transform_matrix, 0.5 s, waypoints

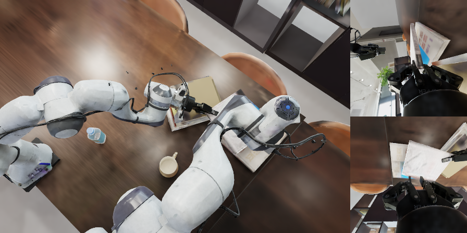R 726 -413 269, 20 0 -98, 1 100 0, 34. L 700 -240 126, 36 -92 -17, 6 21 -98, 18. Camera 300 -326 1198, 24 20 -95, 64 -77 0
right matrix: -0.979 0.008 0.201 0.726 0.008 1.000 -0.001 -0.413 -0.201 0.001 -0.980 0.269; gripper: 0.034
left matrix: -0.930 0.063 0.363 0.700 -0.343 0.209 -0.916 -0.240 -0.134 -0.976 -0.173 0.126; gripper: 0.018

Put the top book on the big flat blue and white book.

right matrix: -0.979 0.000 0.203 0.726 0.000 1.000 0.000 -0.413 -0.203 0.000 -0.979 0.269
left matrix: -0.842 0.018 0.539 0.665 -0.518 0.249 -0.818 -0.356 -0.149 -0.968 -0.200 0.103; gripper: 0.000
